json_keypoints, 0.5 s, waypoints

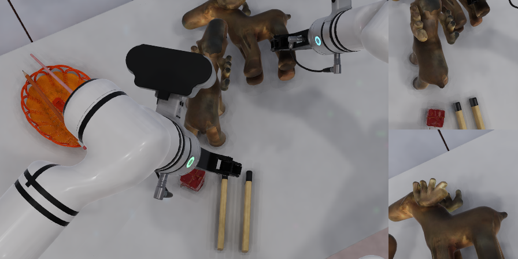R 476 -278 96, 42 8 -90, -30 -93 -23, 27. L 322 -43 218, 1 -31 -95, -68 -70 22, 61. Camera 141 74 1002, 29 -15 -95, -46 -89 0
{"right": {"points": [425.1, -288.2, 204.4, 483.0, -256.5, 101.4, 468.6, -300.1, 90.7]}, "left": {"points": [321.0, -5.6, 332.4, 294.6, -71.5, 227.4, 349.7, -14.7, 209.3]}}

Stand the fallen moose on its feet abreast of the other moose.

{"right": {"points": [382.5, -331.8, 335.8, 447.2, -294.6, 241.2, 452.2, -313.8, 239.2]}, "left": {"points": [321.0, -5.3, 332.4, 294.4, -71.5, 227.6, 349.8, -14.3, 209.3]}}
